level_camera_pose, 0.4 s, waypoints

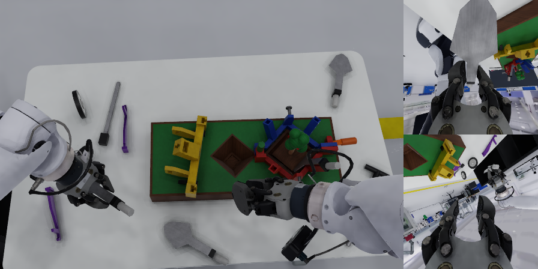R 79 729 200, -76 58 29, -61 -48 -63, 37. L -202 826 216, 39 91 -17, 49 -5 87, 23. Camera 1019, 0 92 39, 100 0 0
R520682300424558529439452437037 L449706304539591483549495587023

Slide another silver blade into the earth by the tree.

R504677297420555524443444440038 L467697304548587485533498594000
